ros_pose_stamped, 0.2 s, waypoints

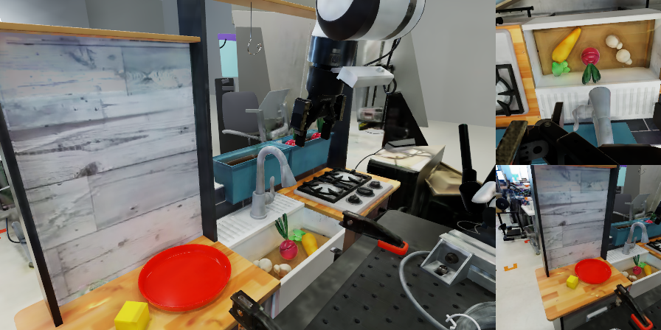R 518 -228 247, 15 -2 -99, 4 100 -1, 87. Camera 167 304 416, 68 -65 -34, -69 -73 0
pose: {position: {x: 0.5183, y: -0.2277, z: 0.2470}, orientation: {x: 0.019, y: 0.997, z: -0.008, w: 0.077}}
gripper: {position: 0.0874}

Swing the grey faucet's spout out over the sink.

pose: {position: {x: 0.5120, y: -0.2252, z: 0.2540}, orientation: {x: 0.011, y: 0.997, z: -0.002, w: 0.074}}
gripper: {position: 0.0871}
